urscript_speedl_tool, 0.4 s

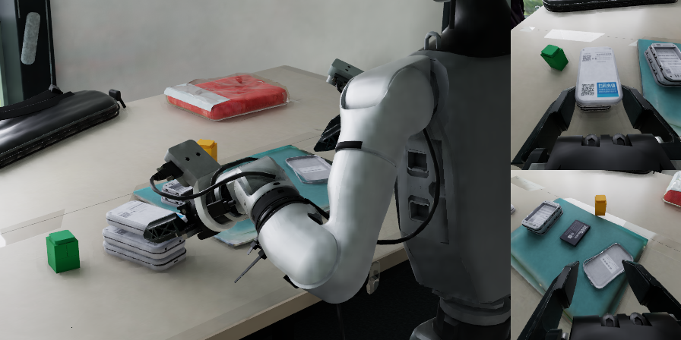R 108 480 1347, -77 61 18, 24 2 97, 63. L -112 501 1076, -69 51 51, 59 -1 81, 60. Camera 550, 0 37 93, 100 0 0

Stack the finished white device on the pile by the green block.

speedl(in_tool([0.000, 0.000, 0.000, 0.00, 0.00, 0.00]), a=5) # right
rq_move(58) # right
speedl(in_tool([-0.011, -0.002, 0.007, 0.01, 0.00, 0.00]), a=5) # left
rq_move(103) # left
